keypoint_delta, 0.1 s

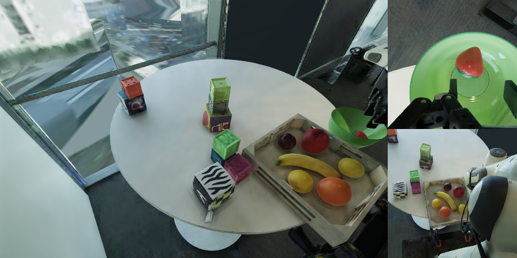R 534 392 414, 17 99 1, -40 8 -91, 51. Camera 505, -1 72 69, 100 1 0

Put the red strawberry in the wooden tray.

R503500502499500498504500506
